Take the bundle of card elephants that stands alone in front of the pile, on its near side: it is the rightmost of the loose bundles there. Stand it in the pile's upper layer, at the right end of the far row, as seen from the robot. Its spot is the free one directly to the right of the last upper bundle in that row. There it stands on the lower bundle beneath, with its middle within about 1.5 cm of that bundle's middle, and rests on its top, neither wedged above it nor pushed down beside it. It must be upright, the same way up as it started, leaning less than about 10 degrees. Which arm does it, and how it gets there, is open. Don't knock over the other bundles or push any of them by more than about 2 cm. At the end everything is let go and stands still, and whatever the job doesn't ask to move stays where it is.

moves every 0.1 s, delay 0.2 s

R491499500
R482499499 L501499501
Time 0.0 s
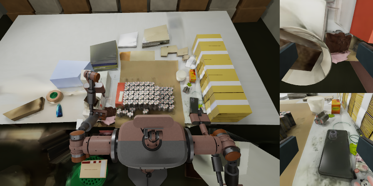C560 R616797382501536593600504498078e624773230 L410771401501600498600499501078e407764356

R462497498498499499500 L501499501
R446495497497498499500
R437493498495496500500
R436493498494495499500
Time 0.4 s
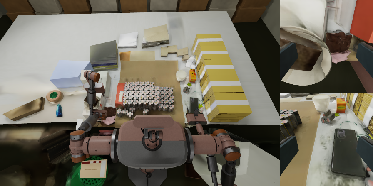C560 R606796381500538593600503499078e616774231 L410771401501600498600499501078e407764356

R436491498492494498500
R435492497491492498500
R435491499490491498500
R435492499488491498500
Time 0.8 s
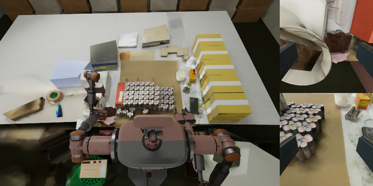C560 R576793380492549587600501508078e592777237 L410771401501600498600499501078e407764356

R435491498487490498495e466514546
R435490498486489497495e478521559
R436490500486486494500
R434489500485486495500
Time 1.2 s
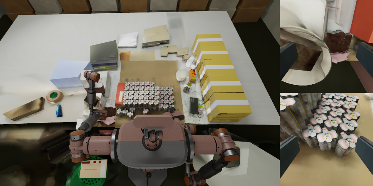C560 R551790378483566573597500522074e577781255 L410771401501600498600499501078e407764356

R435489500484485495500e503518617
R437489501484484494500e506504627
R446490503486486494500
R454492503488487495500
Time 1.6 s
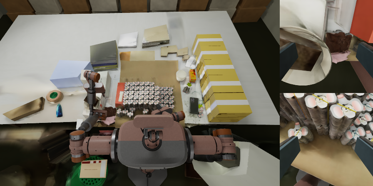C560 R524787376475583550591503541074e574786292 L410771401501600498600499501078e407764356

R468495502491491497500e503481563
R481497502495494497500e504485543
R491499502498497498500
R497501502
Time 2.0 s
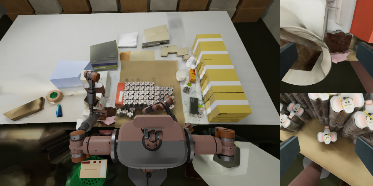C560 R510785376473590534585506552074e575781321 L410771401501600498600499501078e407764356

hold
hold
hold
hold
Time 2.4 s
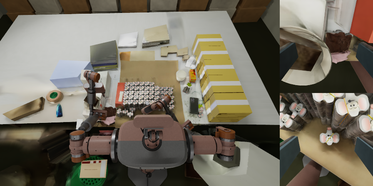C560 R509785377474590534585505553074e576780324 L410771401501600498600499501078e407764356

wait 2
R499509502
R498518503
R497532505e523508503
R495542507e529508505
R497542508
R497536506
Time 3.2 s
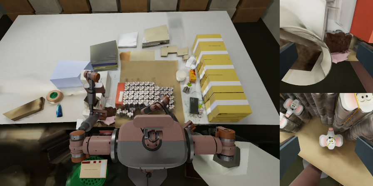C560 R507796379473590533585506553074e580782323 L410771401501600498600499501078e407764356

R497526503
R499517502e514500509
R499508501e512498512
R501503501
